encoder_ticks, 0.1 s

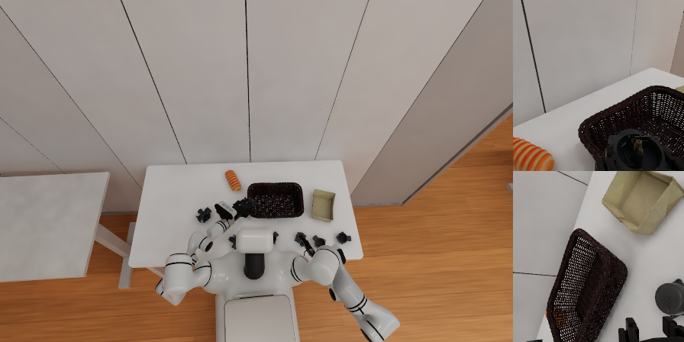R joints -48 82 -132 -107 23 -16 74, 200 -250 115, 79 26 -55, -45 -38 -81, 37. L joints 2 -113 -55 -110 160 -33 7, 375 17 169, 68 -56 -47, -64 -77 -2, 54. Camera -190 -2 1444, 51 -3 -86, -5 -100 0
1507,2982,541,828,2308,1870,2887,37,2073,758,1427,796,3863,1674,2124,54

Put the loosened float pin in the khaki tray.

1497,3015,556,845,2205,1856,2774,11,2074,768,1448,811,3897,1718,2163,13
